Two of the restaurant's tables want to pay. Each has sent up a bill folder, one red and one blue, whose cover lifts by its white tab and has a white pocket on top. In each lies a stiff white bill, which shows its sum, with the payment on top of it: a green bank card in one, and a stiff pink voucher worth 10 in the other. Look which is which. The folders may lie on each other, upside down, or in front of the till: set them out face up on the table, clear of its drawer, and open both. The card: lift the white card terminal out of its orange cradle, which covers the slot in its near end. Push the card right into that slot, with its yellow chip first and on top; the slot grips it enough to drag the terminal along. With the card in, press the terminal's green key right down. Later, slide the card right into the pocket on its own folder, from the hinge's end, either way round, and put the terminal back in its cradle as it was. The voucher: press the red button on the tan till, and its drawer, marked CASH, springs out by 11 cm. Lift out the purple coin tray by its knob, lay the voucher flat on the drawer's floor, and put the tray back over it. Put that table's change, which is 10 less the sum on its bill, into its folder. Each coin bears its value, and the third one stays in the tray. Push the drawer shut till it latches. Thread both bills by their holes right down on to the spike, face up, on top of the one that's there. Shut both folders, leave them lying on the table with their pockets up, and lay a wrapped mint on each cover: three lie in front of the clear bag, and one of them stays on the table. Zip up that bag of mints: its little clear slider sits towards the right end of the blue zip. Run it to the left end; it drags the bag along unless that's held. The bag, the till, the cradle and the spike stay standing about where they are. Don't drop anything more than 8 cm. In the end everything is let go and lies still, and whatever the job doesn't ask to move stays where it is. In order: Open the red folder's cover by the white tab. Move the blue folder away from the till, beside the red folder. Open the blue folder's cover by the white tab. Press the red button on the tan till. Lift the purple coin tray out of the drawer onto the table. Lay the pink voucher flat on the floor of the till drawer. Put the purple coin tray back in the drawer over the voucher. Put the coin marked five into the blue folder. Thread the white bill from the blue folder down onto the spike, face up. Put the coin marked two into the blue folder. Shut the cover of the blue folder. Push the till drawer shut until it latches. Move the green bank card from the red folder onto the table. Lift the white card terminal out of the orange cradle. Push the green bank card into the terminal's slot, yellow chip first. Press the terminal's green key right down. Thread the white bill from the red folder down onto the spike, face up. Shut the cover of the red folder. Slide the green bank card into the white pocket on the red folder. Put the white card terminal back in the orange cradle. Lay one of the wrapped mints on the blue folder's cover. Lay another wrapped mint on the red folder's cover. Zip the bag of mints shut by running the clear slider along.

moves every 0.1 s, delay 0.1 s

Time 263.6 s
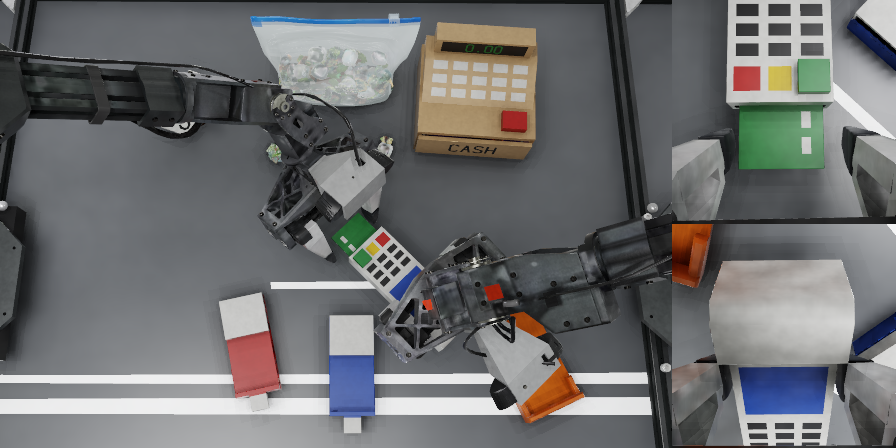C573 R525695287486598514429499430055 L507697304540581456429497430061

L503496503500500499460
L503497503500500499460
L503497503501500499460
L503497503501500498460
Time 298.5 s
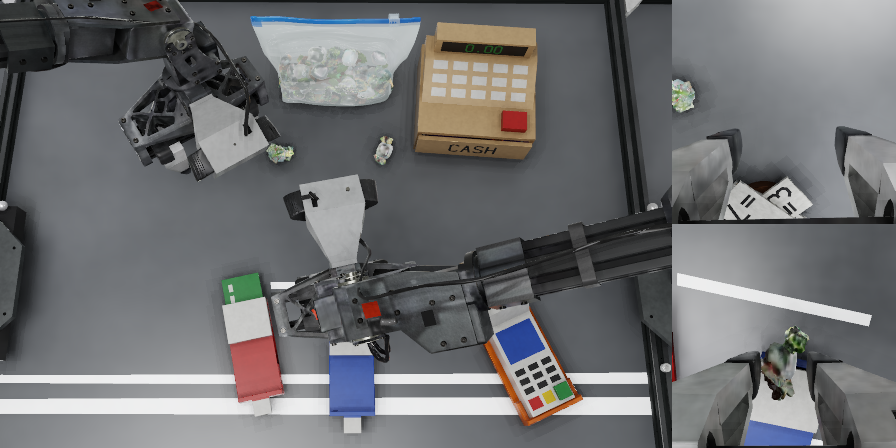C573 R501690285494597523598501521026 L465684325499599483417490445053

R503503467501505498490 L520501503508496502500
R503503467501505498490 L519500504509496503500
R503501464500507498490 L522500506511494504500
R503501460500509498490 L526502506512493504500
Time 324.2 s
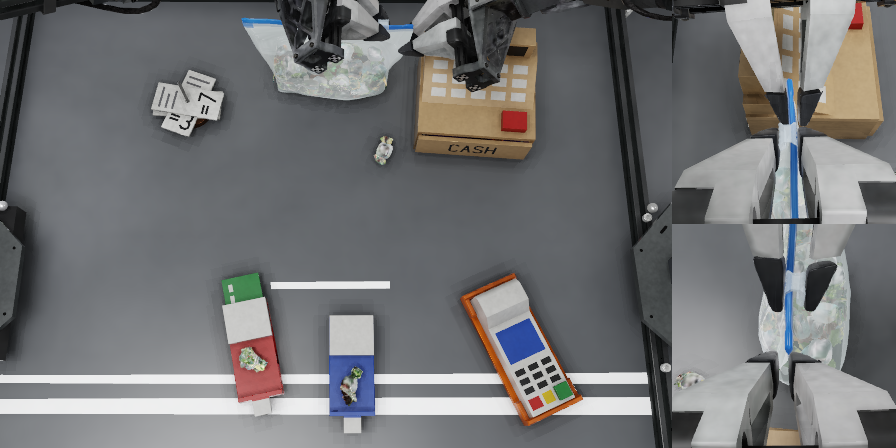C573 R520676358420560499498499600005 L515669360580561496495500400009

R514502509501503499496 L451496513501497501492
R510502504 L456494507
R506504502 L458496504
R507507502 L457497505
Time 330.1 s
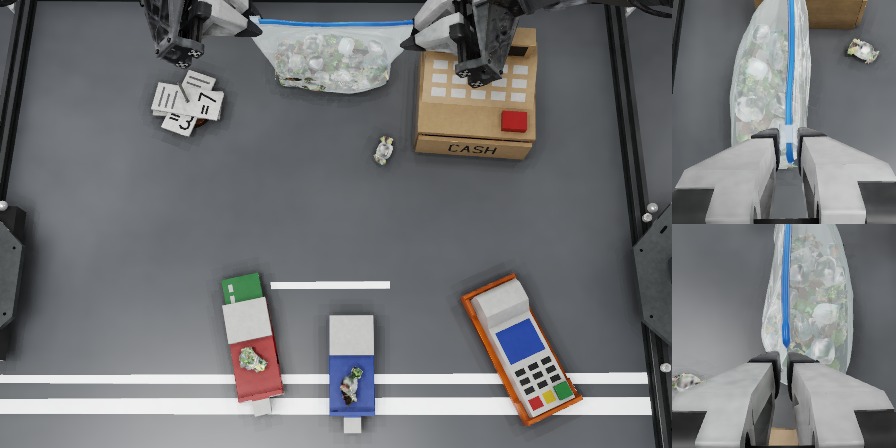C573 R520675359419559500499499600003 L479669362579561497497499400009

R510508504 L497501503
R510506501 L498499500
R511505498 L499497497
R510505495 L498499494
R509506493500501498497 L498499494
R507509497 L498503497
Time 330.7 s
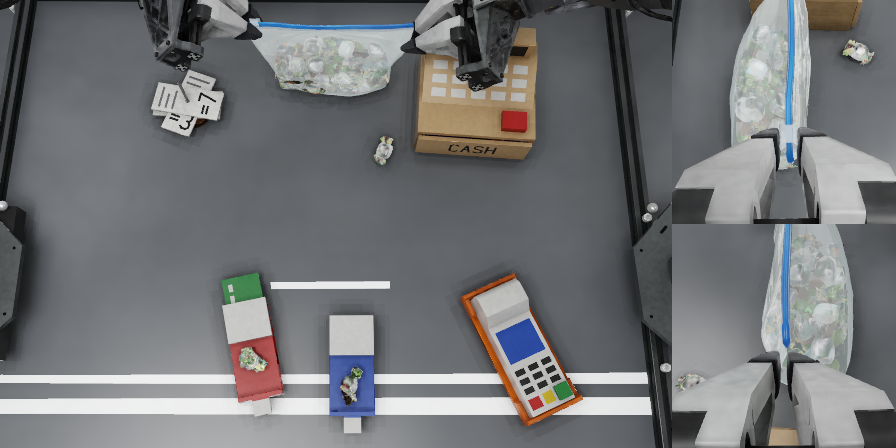C573 R520675358419559500499499600003 L479669361579561497497499400009

R504509501 L499507500500499501492
R503509502 L501505502
R502508502 L502503503
R502508501499501497540 L502503502500499500522
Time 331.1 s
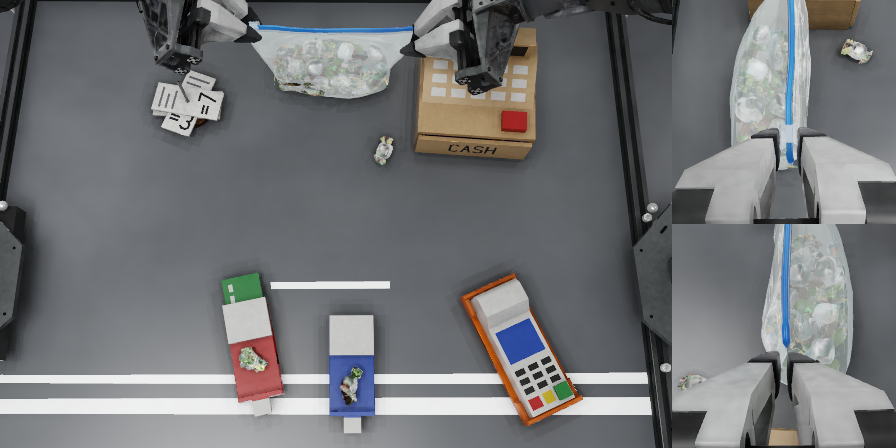C573 R520675357419559501500498600003 L479669360579561497497500400009

R503508501499501497540 L502503502500500500522
R502506500500500498532 L502503501499500500516
R503505499500499499512 L501504502
R502505499 L501504502
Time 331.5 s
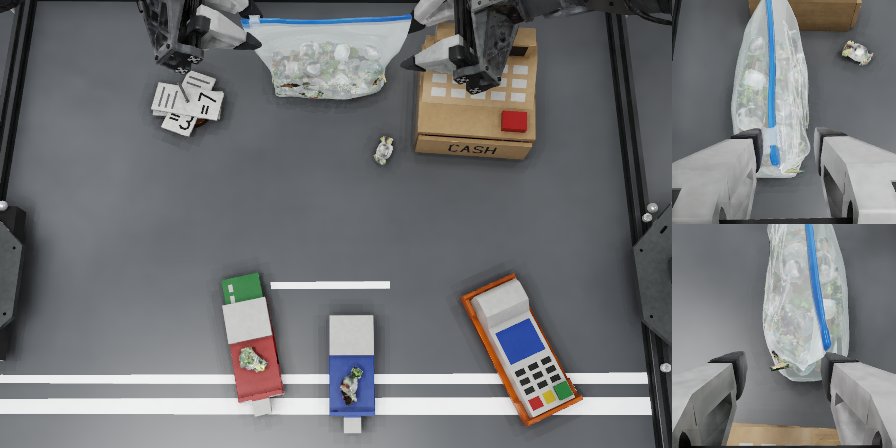C573 R520676358420560502502499600043 L479669360579561497497499400029

R503505499 L501504502
R502505498 L502504501
R502505499 L502504501
R503506499 L500504501
R504506499 L499504500
R504505499 L499503501
R504505499 L499503501
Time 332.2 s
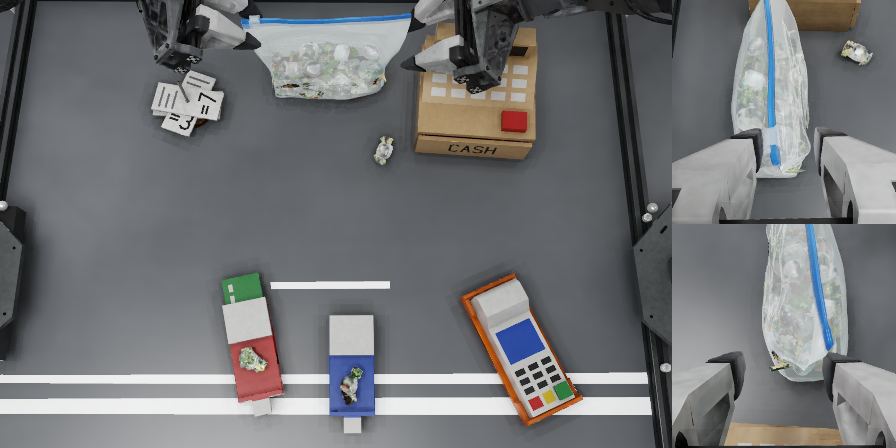C573 R520676358420560502501499600044 L479669360579561497497499400029

R503506498 L500503500
R503506498 L500503500
R503506498 L500504500
R503506498 L500505500
R515496497 L492490500500499501500
R527486497 L484476500
R534482493 L473481494
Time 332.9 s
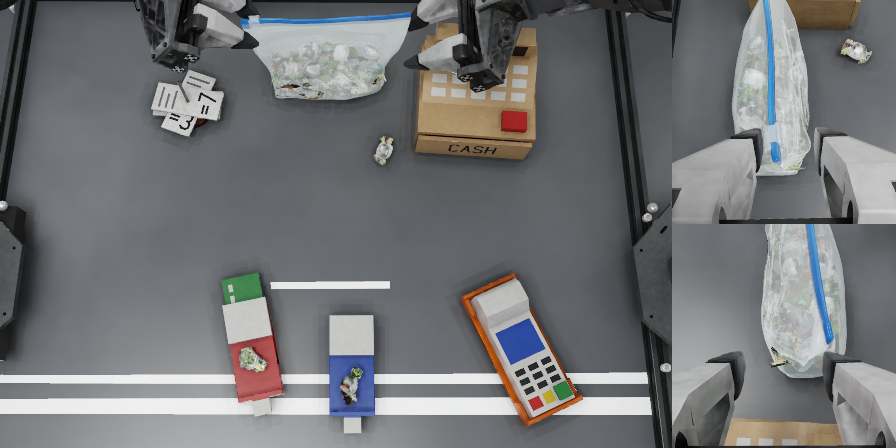C573 R522675358420560502501499600044 L478667360579561497497499400029

R535484490 L465497489
R532488485 L463510486
R533493482 L463514484
R536498479 L463515483
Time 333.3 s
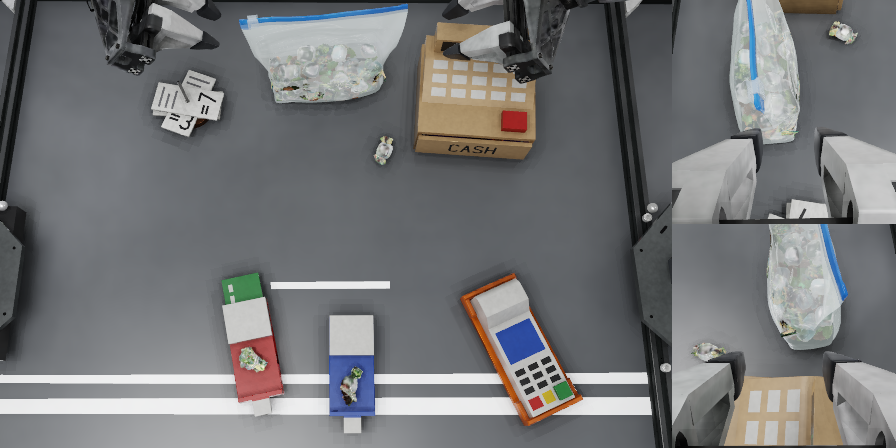C573 R532668357420559502502498600044 L468664358579561498498500400029

R538500478498500498500 L462516482
R526502484 L476512488
R526509484498500498500 L476512488
R529516481498499497500 L472514485498500501500
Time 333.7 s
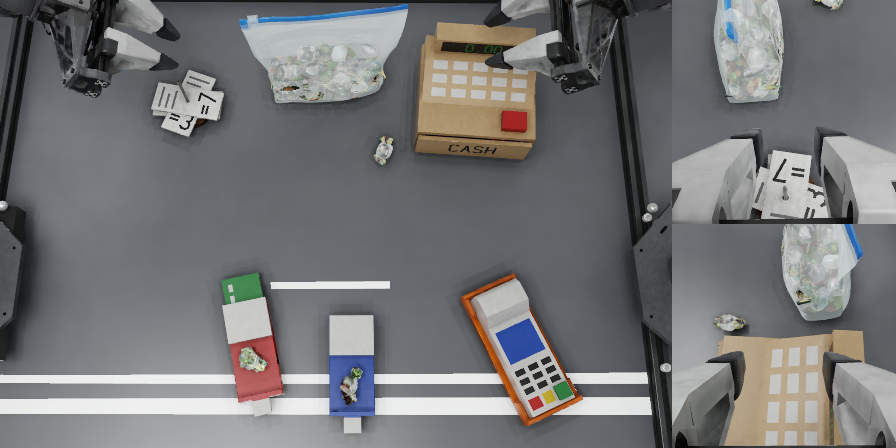C573 R543665352420559503502498600044 L455668353579561499498500400029

R532517480498499497500 L467515485
R526515485 L475512488
R520516486 L480511489
R516518486 L482511488
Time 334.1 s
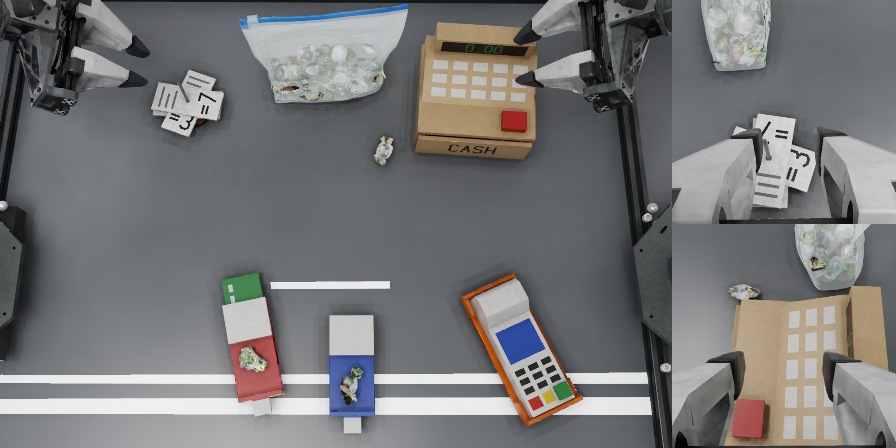C573 R552667348420560503502498600044 L446671349579561499499500400029

R515519488 L483510489
R513517490 L484510491
R511515490 L488509491
R509513490 L490508492
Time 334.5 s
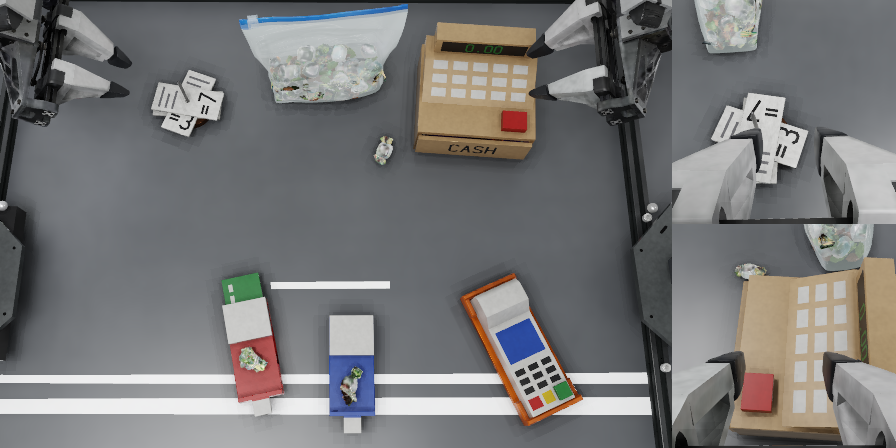C573 R556671346421561503502498600044 L441672347579561499499500400029

R509513490 L491508493
R508512491 L491508493
R508513491 L492508493
R508512491 L493507494
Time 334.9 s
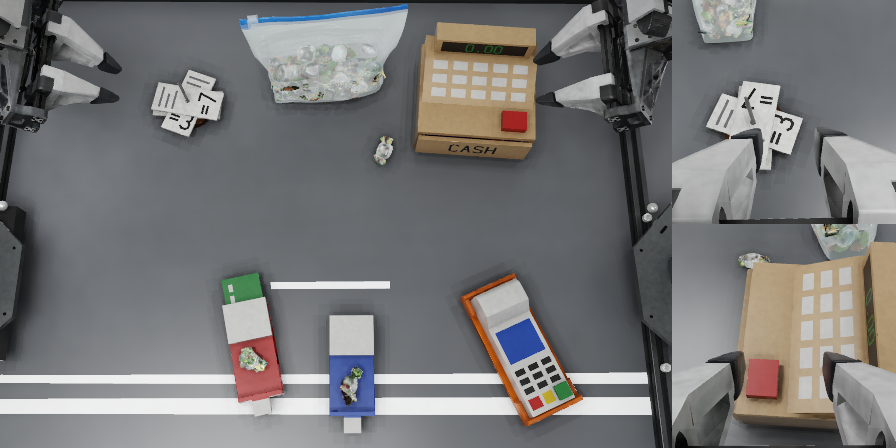C573 R558673345421561503502498600044 L438673346579561499499500400029

R506511492 L496506494
R504510492 L497506494
R503509493 L499506495
R502508493 L499506496
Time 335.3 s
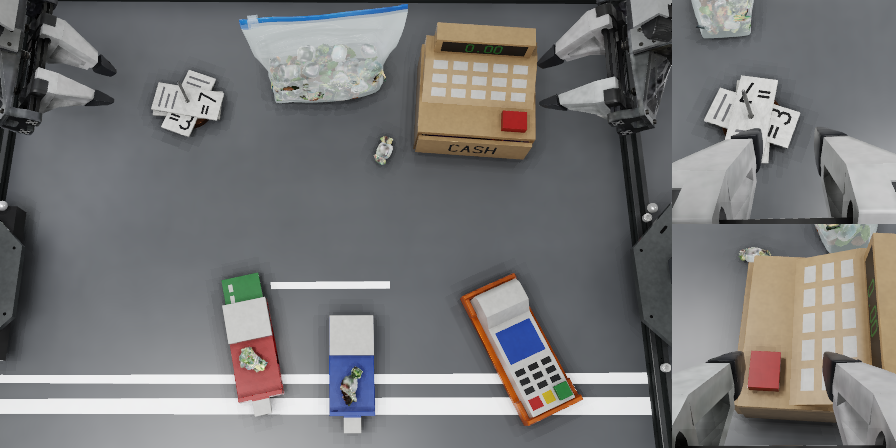C573 R559673344421561503502497600044 L437673345579561499499500400029

R502508493 L499506496
R502508493 L499506496
R502508493 L499506496
R502508493 L499506496
R502508493 L499506496
R502508493 L499506496
R502508493 L499506497
R502507494 L499506496
R502506495 L499506496
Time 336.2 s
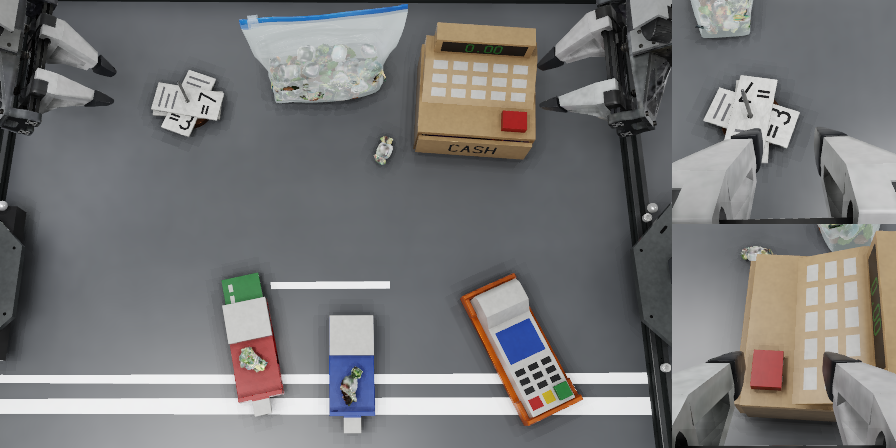C573 R559674344421561503502498600044 L437674345579561499498500400029

R502506495 L499505497
R502506495 L499505497
R502507495 L500504497
R502506496 L500505497
R502506495 L500505497
R502506495 L500505497
R502507495 L500505497
R502506495 L500505497
R502506496 L499505498
R502506496 L499505498
R502506495 L500505497
R502506496 L499505498
R502506495 L500505497
R502506495 L500505497
R501506495 L500505497
R501506496 L500505497
R502506496 L500505497
R502506495 L499505498
R502506495 L500504498
R502506495 L500504498
R502506495 L500504498
R502506496 L500504498
R501505496 L500504498
R501503498 L500504497
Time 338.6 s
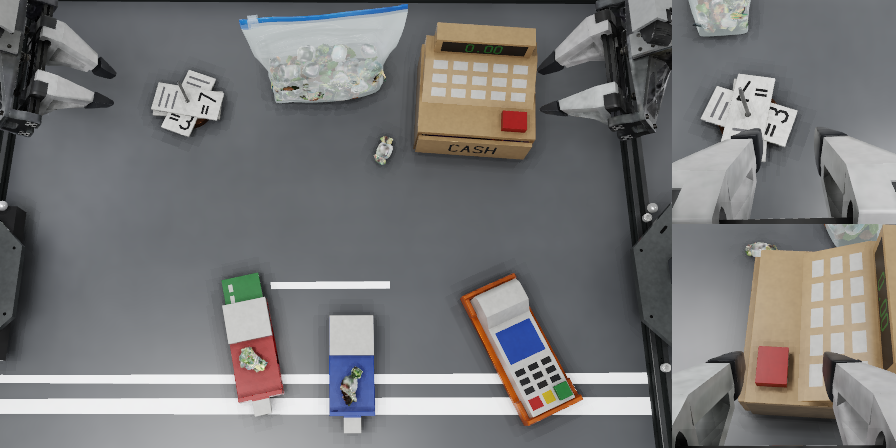C573 R560675343421561502502499600044 L437674345579561499498500400029

done
